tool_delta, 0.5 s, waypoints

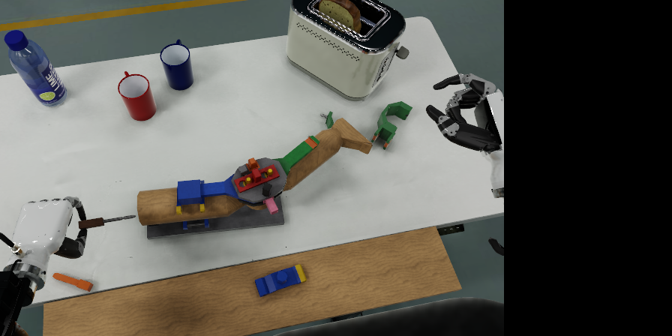R 258 489 369, -87 -44 23, 39 -33 86, 26, tips -59 125 175, -65 175 194, -64 126 142, -82 132 131, -102 138 120. L -303 730 268, 37 87 33, -15 -29 94, 13, tips 20 128 183, 22 179 192, 28 136 142, 50 141 136, 71 145 129. Camera 867, 0 89 46, 100 0 0

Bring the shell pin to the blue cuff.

R500500500500500500503t500500500i500499500 L483510503500500503487i500500500m500500500r500500500
